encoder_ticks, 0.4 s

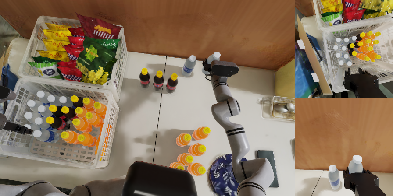R joints 40 110 -98 -63 -173 -36 209, 615 -200 164, 84 7 -53, 7 -100 -1, 54. L joints 87 0 44 98 39 56 -145, 155 485 276, 0 0 -100, -17 -99 0, 42. Camera 127 21 1008, 30 5 -95, 18 -98 0
2498,3305,938,1332,74,1639,4432,54,3038,2045,2552,3164,2496,2689,401,42

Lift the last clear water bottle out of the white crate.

2509,3342,944,1477,34,1775,4442,13,3112,2122,2598,3173,2409,2563,483,43
